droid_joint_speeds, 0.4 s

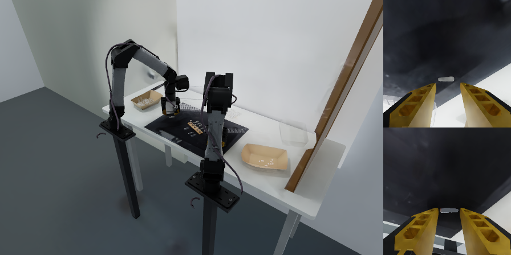R joints 33 99 54 -47 0 2, 229 -160 12, -2 -1 -100, 52 -85 0, 36. L joints -26 103 62 -50 0 105, 273 182 26, -1 2 -100, -76 65 2, 41. Camera -539 -682 777, 61 54 -58, 66 -75 -1

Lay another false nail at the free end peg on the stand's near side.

[-0.01, 0.00, 0.00, 0.00, 0.00, -0.01, 0.61, -0.01, 0.06, -0.01, 0.07, 0.00, -0.05, 0.55]
